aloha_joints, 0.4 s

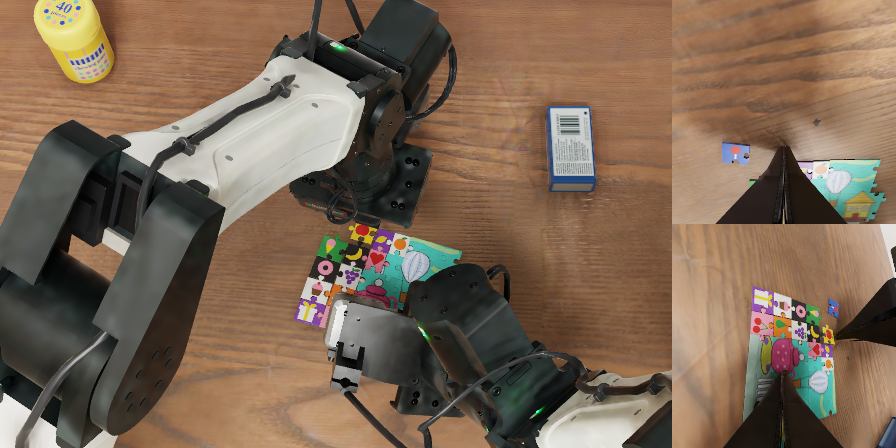R joints 43 104 29 33 2 -44, 281 12 15, 55 49 -68, 83 -21 52, 0. L joints -29 126 88 -45 0 -14, 382 37 17, 11 -6 -99, -27 -96 3, 0. Camera 5 1 850, 39 7 -92, 6 -100 -5
[-0.505, 2.195, 1.540, -0.791, 0.004, -0.238, 0.00, 0.758, 1.820, 0.505, 0.570, 0.027, -0.767, 0.00]

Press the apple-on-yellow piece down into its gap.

[-0.505, 2.209, 1.559, -0.816, 0.004, -0.238, 0.00, 0.754, 1.853, 0.482, 0.542, 0.017, -0.770, 0.00]
